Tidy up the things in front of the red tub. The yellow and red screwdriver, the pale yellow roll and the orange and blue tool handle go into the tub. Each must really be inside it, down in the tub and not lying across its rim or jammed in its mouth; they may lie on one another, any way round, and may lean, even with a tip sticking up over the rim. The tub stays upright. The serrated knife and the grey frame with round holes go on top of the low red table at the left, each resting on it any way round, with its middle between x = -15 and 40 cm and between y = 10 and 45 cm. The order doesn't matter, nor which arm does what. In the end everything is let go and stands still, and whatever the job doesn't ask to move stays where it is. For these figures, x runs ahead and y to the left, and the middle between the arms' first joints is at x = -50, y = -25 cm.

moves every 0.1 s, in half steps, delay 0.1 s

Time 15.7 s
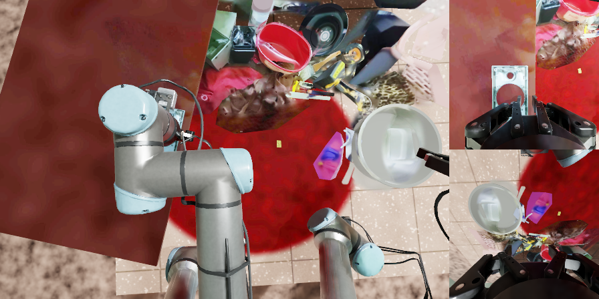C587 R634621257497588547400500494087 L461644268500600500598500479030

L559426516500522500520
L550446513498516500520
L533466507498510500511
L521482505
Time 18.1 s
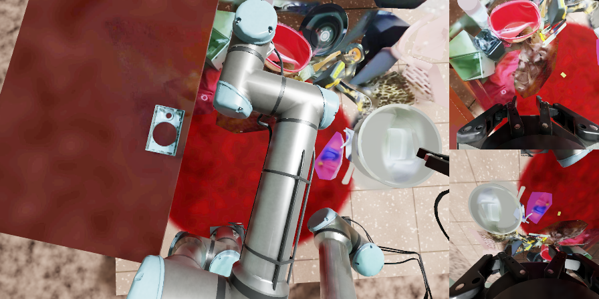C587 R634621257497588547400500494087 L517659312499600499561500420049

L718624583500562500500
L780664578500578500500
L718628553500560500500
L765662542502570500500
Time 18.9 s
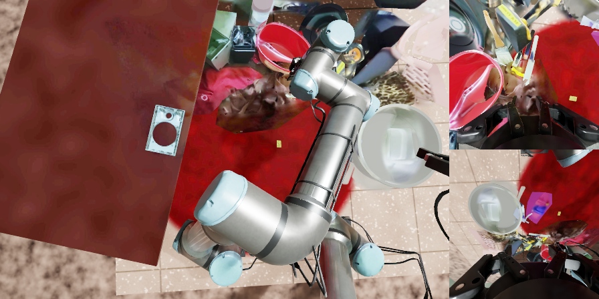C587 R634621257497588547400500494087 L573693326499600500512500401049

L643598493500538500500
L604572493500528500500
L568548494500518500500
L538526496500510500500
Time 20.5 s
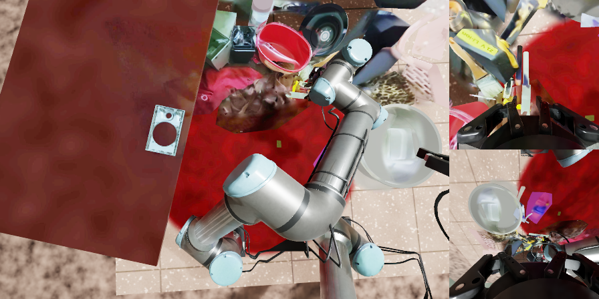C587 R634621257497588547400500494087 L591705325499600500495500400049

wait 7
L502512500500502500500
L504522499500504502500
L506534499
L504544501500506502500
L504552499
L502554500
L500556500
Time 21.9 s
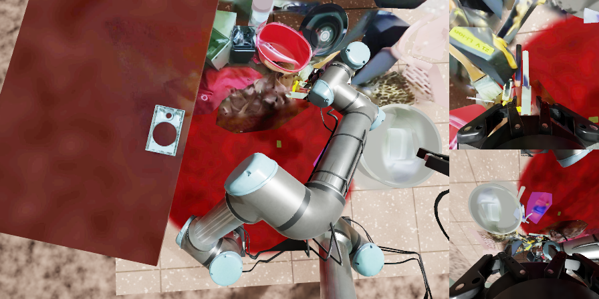C587 R634621257497588547400500494087 L591709325498600500493500400049

L500556500
L500548500
L500540500
L500530500500500500460
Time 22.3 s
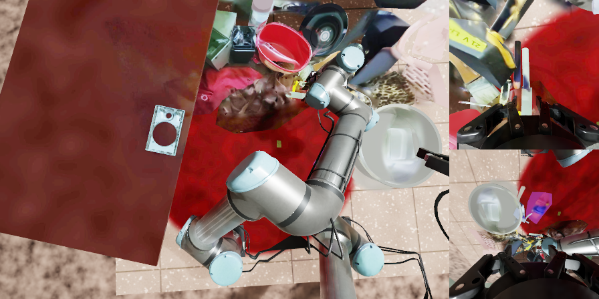C587 R634621257497588547400500494087 L591715325498600500492500400049

L500520500500500500460
L500514500500500500460
L500510500
L500510500500500500460
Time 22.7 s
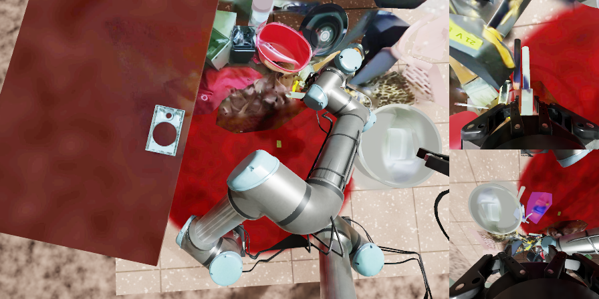C587 R634621257497588547400500494087 L591716325499600501492500400027

L500508498500500500473
L498496498498500500473
L496482499498500500473
L485454494
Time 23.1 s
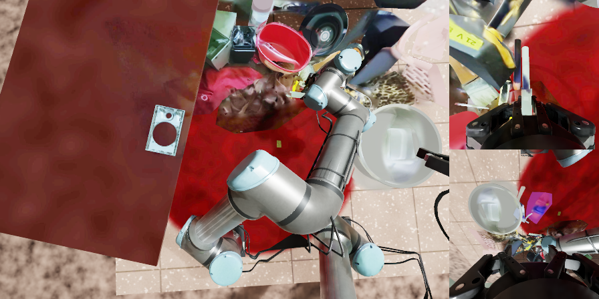C587 R634621257497588547400500494087 L592716325499600501492501400027

L475424494
L475422498
L477432497
L486454498
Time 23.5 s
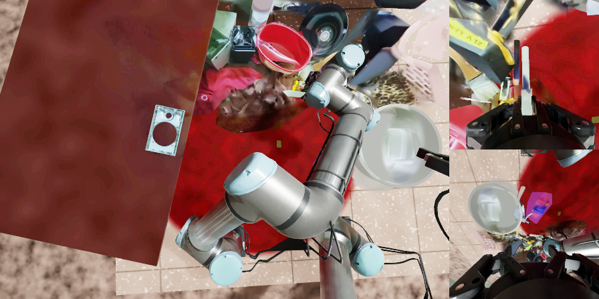C587 R634621257497588547400500494087 L589710324498600500492500400027

L492472499
L496484501
L498490500
L498494500
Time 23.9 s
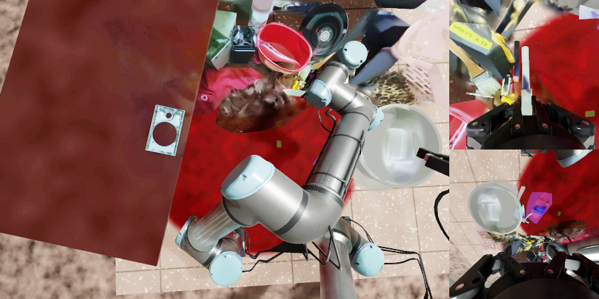C587 R634621257497588547400500494087 L588706324498600500492500400027

L500496502
hold
hold
hold
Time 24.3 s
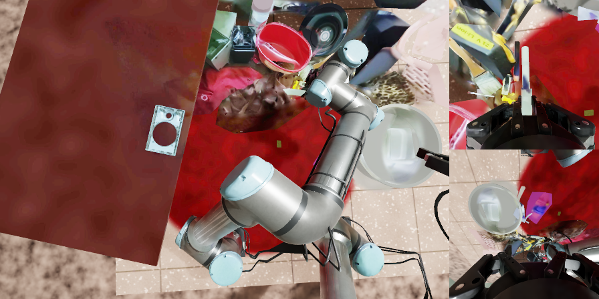C587 R634621257497588547400500494087 L588705324499600500492500400027

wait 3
L476488489
L453472481
L413446472500494502490
L383422471502486500490
L359406474502474500490
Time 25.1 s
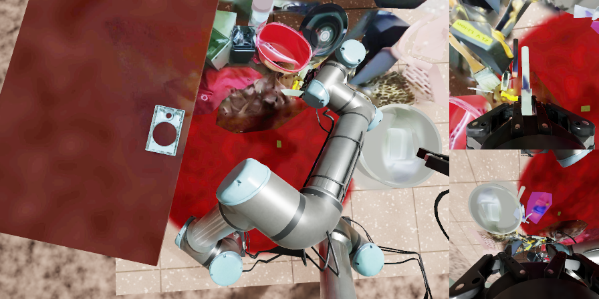C587 R634621257497588547400500494087 L583703322498600500493500400027

L343400478500466500490
L377420486500470500490
L371420491500466500490
L368416495500462500490
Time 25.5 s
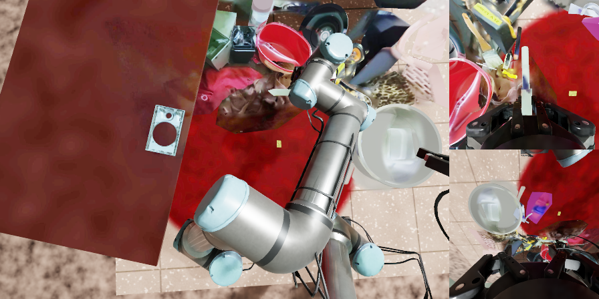C587 R634621257497588547400500494087 L565691320499600500506500400027

L354408495500454500490
L342400497500448500490
L376422496500458500490
L372420496500454500490
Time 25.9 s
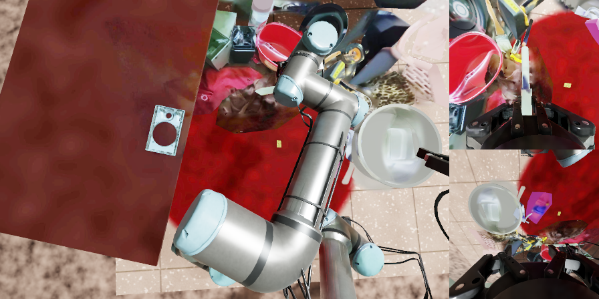C587 R634621257497588547400500494087 L548680320499600500525500403027

L368418497500452500490
L354408497500444500490
L342398499500440500490
L376420498500452500490
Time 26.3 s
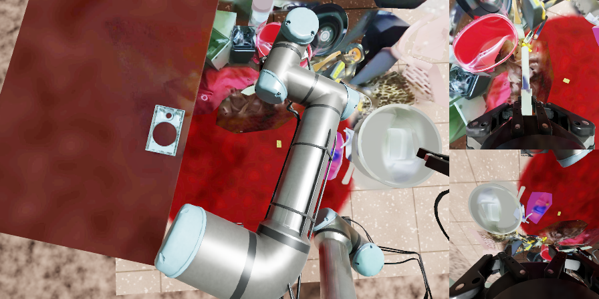C587 R634621257497588547400500494087 L534672320498600499541500409027

L374418498500450500490
L370416497500448500490
L356406499500442500490
L342398499500438500490
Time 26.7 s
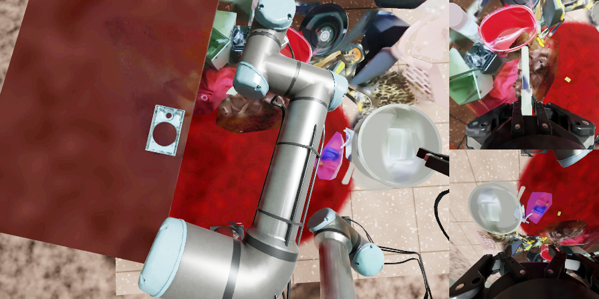C587 R634621257497588547400500494087 L518662320499600499560500420027

L376420498500450500490
L372418496500450500490
L368416497500450500490
L368414497502450500490
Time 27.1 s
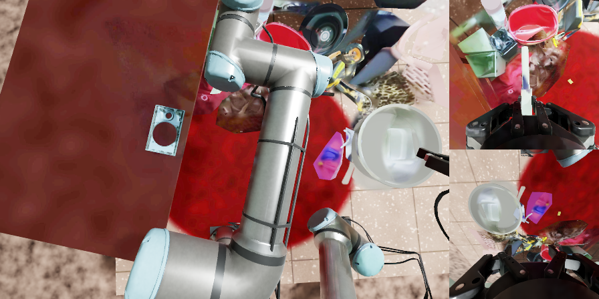C587 R634621257497588547400500494087 L501652320499600498577500436027

L368414497502452500490
L376422498500456500490
L383428499500458500490
L403444498500464500490
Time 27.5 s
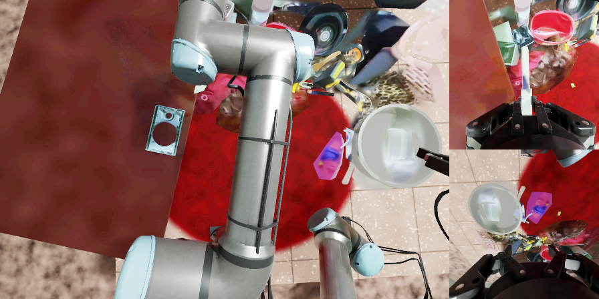C587 R634621257497588547400500494087 L484640320499600499589500454027

L421454499500466500490
L441468499500472500490
L449478499500472500490
L454486501498472500490
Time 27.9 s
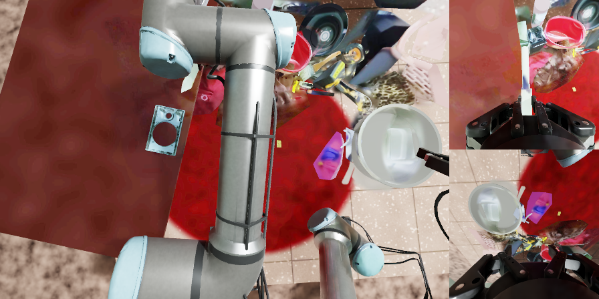C587 R634621257497588547400500494087 L475635320499600499594500466027

L454494503498470500490
L454502505498470500490
L456512506500476500490
L459520508500482500490
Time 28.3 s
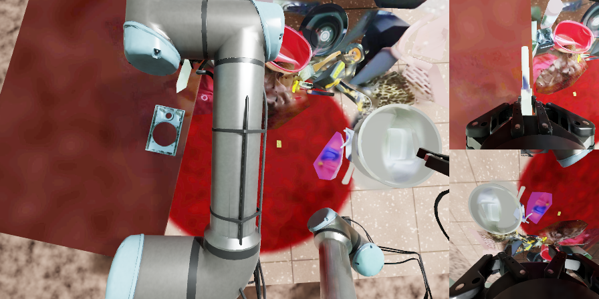C587 R634621257497588547400500494087 L470634320499600498598500478027

L461526508500488500490
L463530509500492500490
L465534509
L467536509
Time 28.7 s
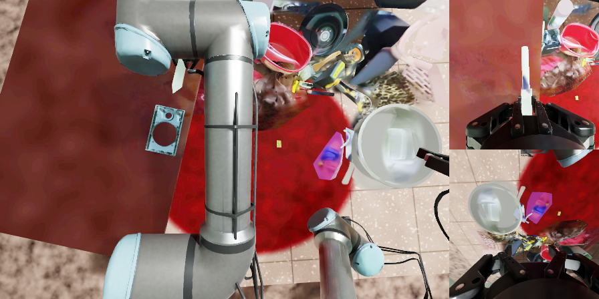C587 R634621257497588547400500494087 L465636321499600498598500482027

L467538507
L465538507
L464536505
L464536503
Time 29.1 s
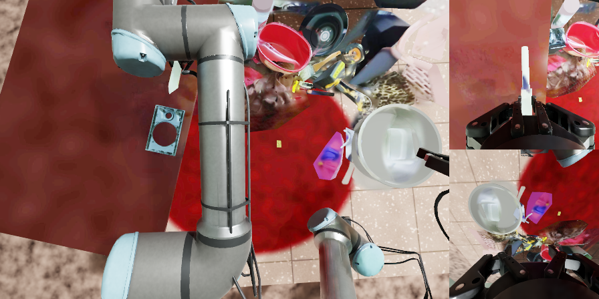C587 R634621257497588547400500494087 L461641322500600498599500483027

L472532502
L480528501
L488520500500500500523
L494514499500500500523
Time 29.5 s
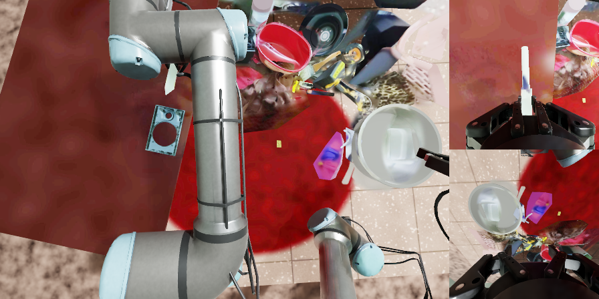C587 R634621257497588547400500494087 L458644322500600498599500483027

L498508500500500500523
L498502500500500500523
L500470500500500500522
L500440500500500500506
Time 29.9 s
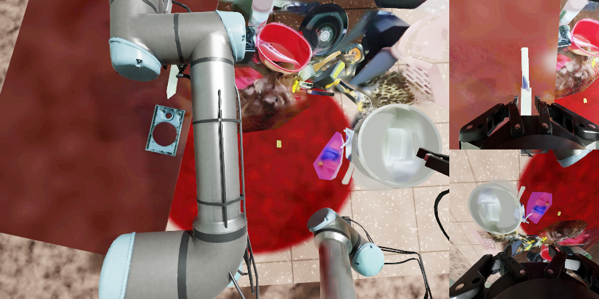C587 R634621257497588547400500494087 L458645322500600499599500483050

L500404498
L500380498
L500396498
L500420498
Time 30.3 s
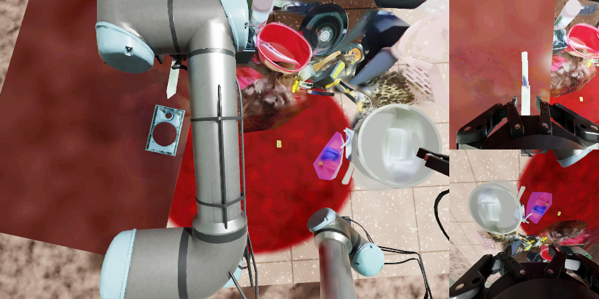C587 R634621257497588547400500494087 L458633322500600499599500483050

L500450498
L500474498
L500488498
L500496500
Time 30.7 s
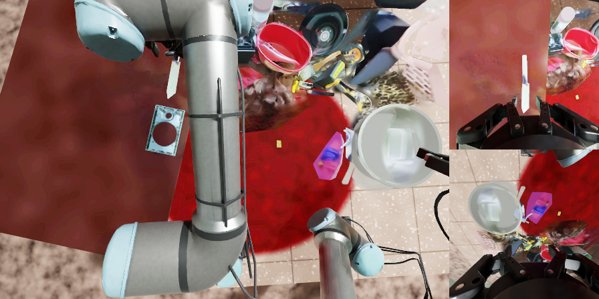C587 R634621257497588547400500494087 L458627322500600499599500483050

hold
hold
hold
hold
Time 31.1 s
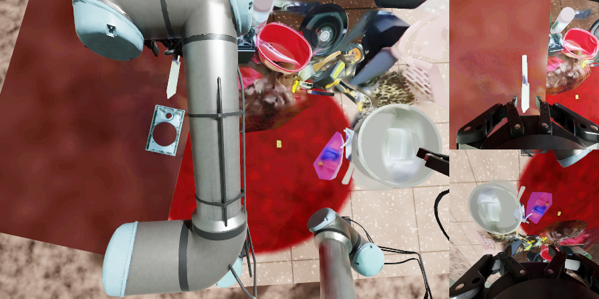C587 R634621257497588547400500494087 L458627322500600498599500483050

hold
R503502506500498500500
R507506519497492496500
R512512543493484493500
R519524574490472489500
R522538608486460484500
R519558643483450480500
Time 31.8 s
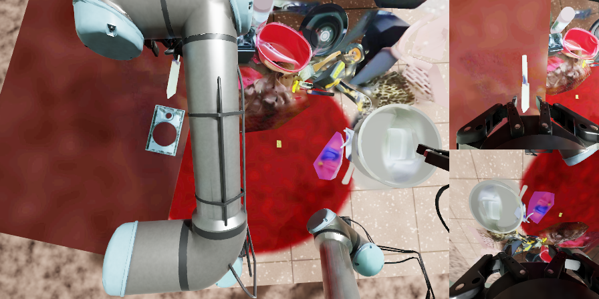C587 R636622261497589544401502488087 L458627322500600498599500483050

R509584674480440477500
R491612703478430473500
R468644725478424471500
R468622679482440476500
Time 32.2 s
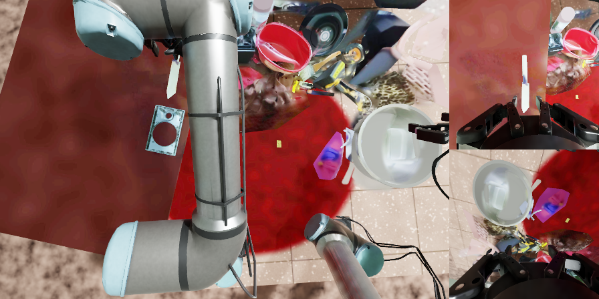C587 R637633284495594535408510461087 L458627322500600498599500483050

R442646686482436476500
R419672690482432474500
R429642650487446480500
R402672658484440476500
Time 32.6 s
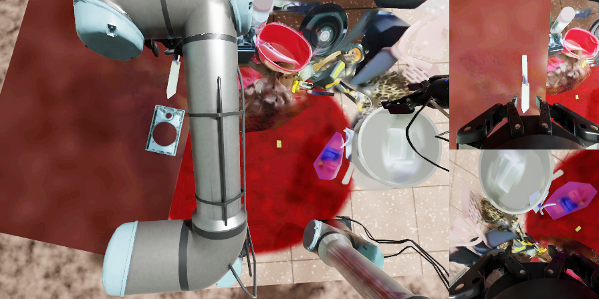C587 R631648303496596528421514440087 L458627322500600498599500483050

R379696655484436476500
R399662622489450479500
R378684619489446477500
R364698609489444477500
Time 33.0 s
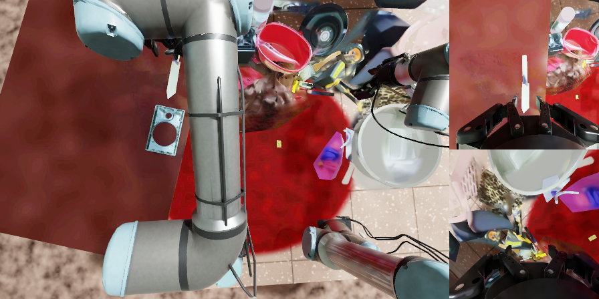C587 R619669321500598521439517422087 L458627322500600498599500483050

R391658583491456483500
R381666574489456483500
R385660559491458483500
R392650548492462485500
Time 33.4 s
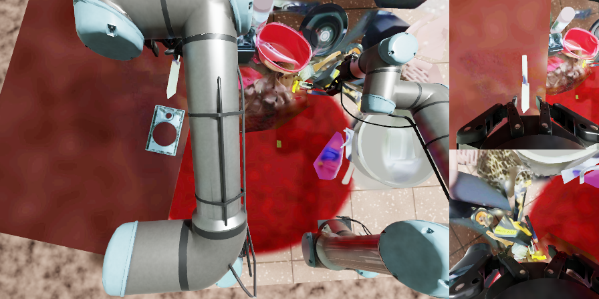C587 R605689332504598517458517411087 L458627322500600498599500483050

R412622535494470487500
R439584523497480490500
R464550513497488494500
R481528507500494498500
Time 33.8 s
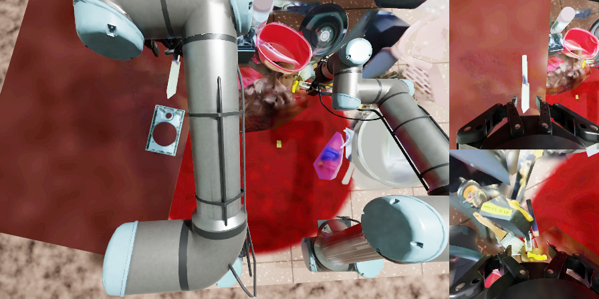C587 R594705337507599515471517406087 L458627322500600498599500483050

R490514503
R496508503
R498504500
hold
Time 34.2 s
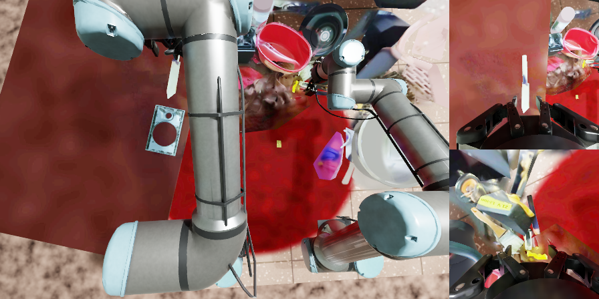C587 R593707338507599516472517405087 L458627322500600498599500483050

hold
hold
hold
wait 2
R500510500500498500462
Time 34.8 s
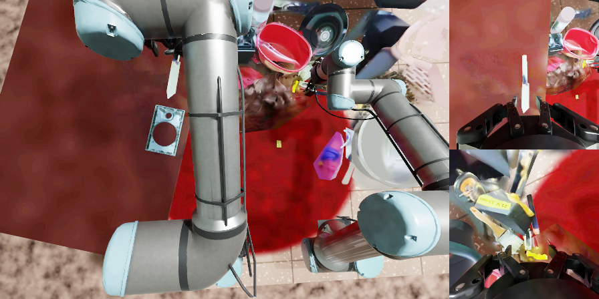C587 R593707338507599516473517405087 L458627322500600498599500483050

R500522500500496500462
R500532502500494500462
R500542502502494502490
R501544504502496502473
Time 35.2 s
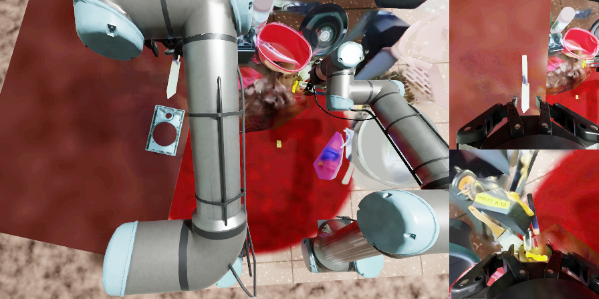C587 R592709338507599516474517405069 L458627322500600498599500483050

R503546506502496502488
R503548508
R505548507
R505540507
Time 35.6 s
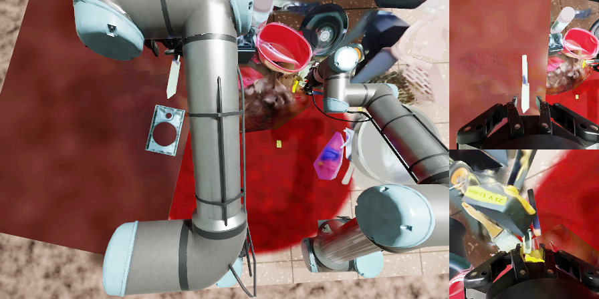C587 R592714338506598517476518405050 L458627322500600498599500483050

R503532506
R503522504500500500460
R502514502500500500460
R502508502500502500460
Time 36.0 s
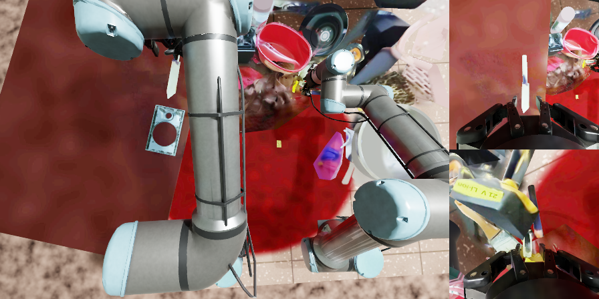C587 R593719339506598517476518405050 L458627322500600498599500483050

R502504502
R502502502500502500460
R502500502500500500475
R499482490500500500481
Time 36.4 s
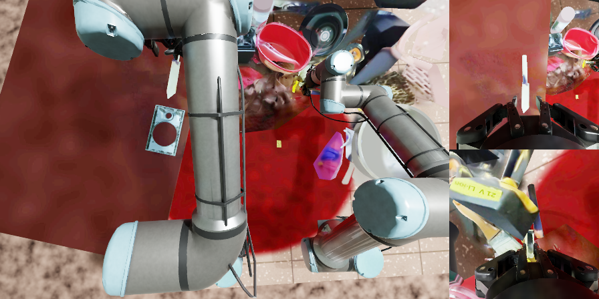C587 R593719339506598517476518405019 L458627322500600498599500483050

R495462479500500498481
R487440469500500498481
R481418466
R482430472
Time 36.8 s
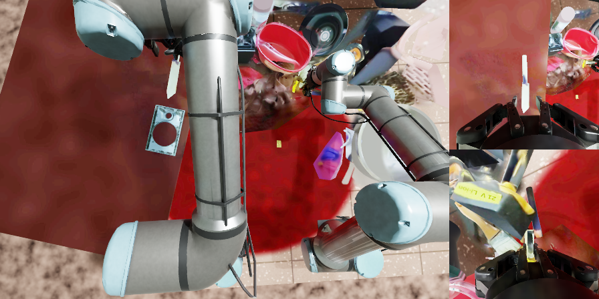C587 R592715337506598516475517405019 L458627322500600498599500483050

R483444482
R488464490
R493478495
R496486499
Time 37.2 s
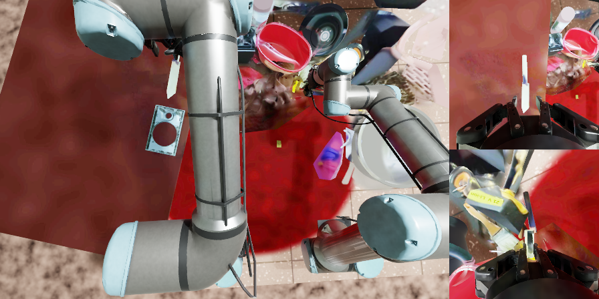C587 R590709334506598516475517405019 L458627322500600498599500483050

R498490500
R498492500
R500496502
hold
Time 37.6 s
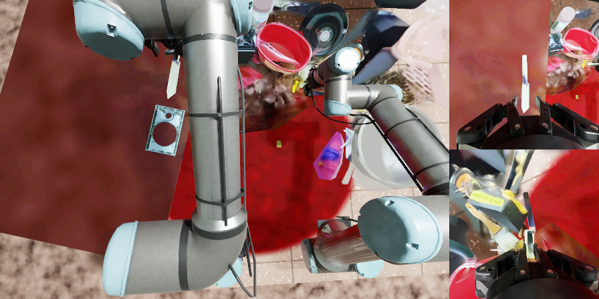C587 R590708334507598516476518405019 L458627322500600498599500483050

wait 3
R501474492
R502446484
R491412495498498500490
R481384509496496501490
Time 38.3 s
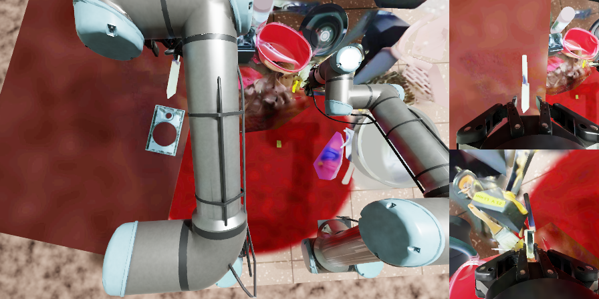C587 R590705334507598517476518405019 L458627322500600498599500483050

R463376548494492501490
R445376581494490501490
R431382607494490501490
R423392622492490501490
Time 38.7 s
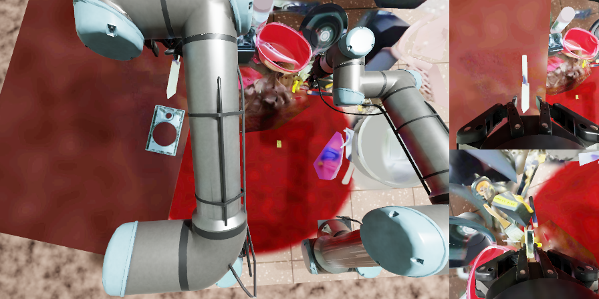C587 R587691339506599515478516404019 L458627322500600498599500483050

R438420598494492501490
R444434587494492501490
R451444578494492501490
R457456567494492501490
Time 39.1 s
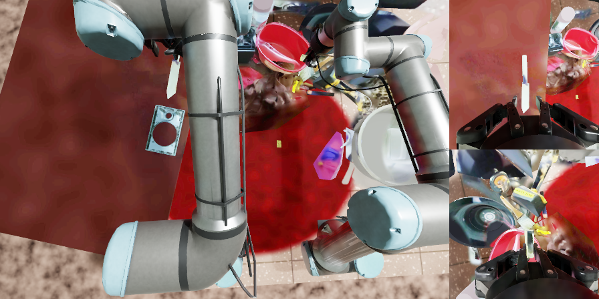C587 R578679353505599513482514403019 L458627322500600498599500483050

R464466558494492501490
R468482547494490501490
R474496542494490501490
R479514533492490501490
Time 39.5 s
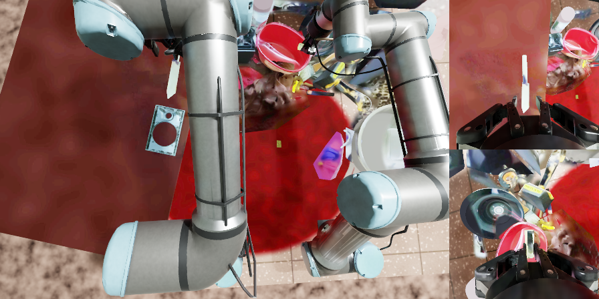C587 R575675359505599511485512402019 L458627322500600498599500483050

R482526527492490501490
R486538518492490501490
R490544514492490501490
R491550509492490501490
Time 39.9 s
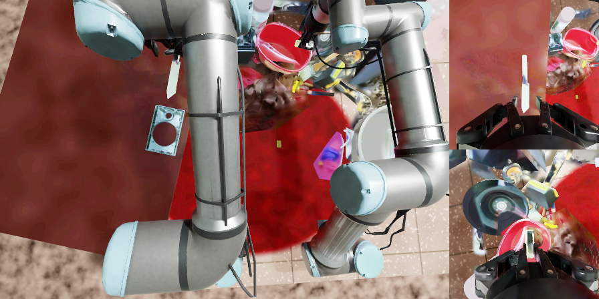C587 R572677363504600509489509401019 L458627322500600498599500483050

R493552507492490501490
R493552507492490501490
R495552505492490501490
R495552505494490501490
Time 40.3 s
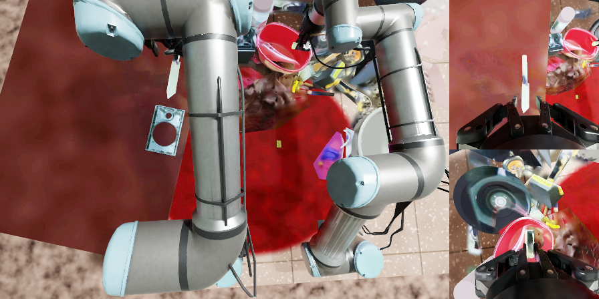C587 R571683364503600506493506400019 L458627322500600498599500483050

R497552505494490501490
R497554505494490501490
R497554507494490501490
R497554507492490501490
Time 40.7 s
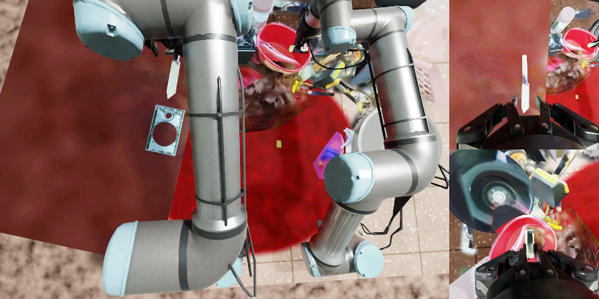C587 R571688365503600504497504400019 L458627322500600498599500483050

R497552507492490501490
R497552505492490499490
R497552505494490499490
R497554505494492499490
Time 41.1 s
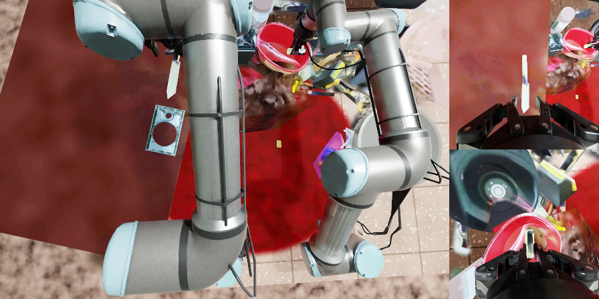C587 R571694366502600501502501400019 L458627322500600498599500483050

R496554503494492501490
R496554503494492501490
R496554503494492501490
R496552503496492501490
